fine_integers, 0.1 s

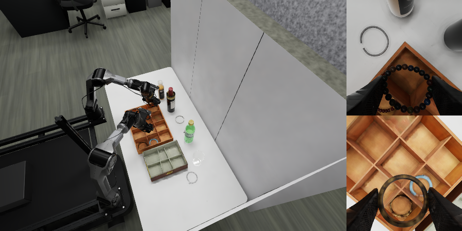R 289 10 150, 25 21 -94, 70 -71 2, 62. L 392 211 104, 17 17 -97, 67 -74 -1, 61. Camera 246 -579 1133, 20 52 -83, 93 -36 0
28890,969,15037,-27715,-11429,-4800,6165,39209,21106,10432,-28241,-10859,-3288,6083

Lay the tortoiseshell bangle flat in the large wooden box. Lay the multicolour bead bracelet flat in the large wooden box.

26928,2160,12889,-27690,-11839,-4133,5712,39246,20973,9733,-28174,-10823,-3264,5606
